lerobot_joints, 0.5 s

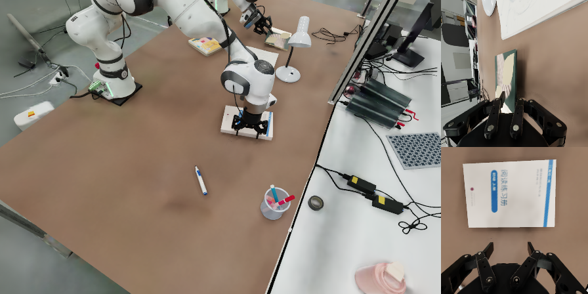R joints 0 43 2 -92 -3 134 -105, 692 -503 52, 0 0 -100, 94 33 0, 84. L joints -43 19 13 -150 129 140 -80, 454 392 35, 74 18 -64, -63 -15 -77, 32. Camera 861 -1163 862, -24 54 -80, 88 47 6
{"right_j1.pos": 0.2, "right_j2.pos": 42.7, "right_j3.pos": 1.8, "right_j4.pos": -92.0, "right_j5.pos": -2.5, "right_j6.pos": 133.8, "right_j7.pos": -104.7, "right_grip.pos": 95, "left_j1.pos": -43.2, "left_j2.pos": 18.9, "left_j3.pos": 13.4, "left_j4.pos": -150.4, "left_j5.pos": 129.3, "left_j6.pos": 140.0, "left_j7.pos": -79.8, "left_grip.pos": 36}

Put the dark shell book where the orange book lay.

{"right_j1.pos": 0.2, "right_j2.pos": 42.7, "right_j3.pos": 1.8, "right_j4.pos": -92.0, "right_j5.pos": -2.5, "right_j6.pos": 133.7, "right_j7.pos": -104.7, "right_grip.pos": 95, "left_j1.pos": -43.6, "left_j2.pos": 15.1, "left_j3.pos": 12.8, "left_j4.pos": -153.9, "left_j5.pos": 128.5, "left_j6.pos": 141.5, "left_j7.pos": -78.5, "left_grip.pos": 37}
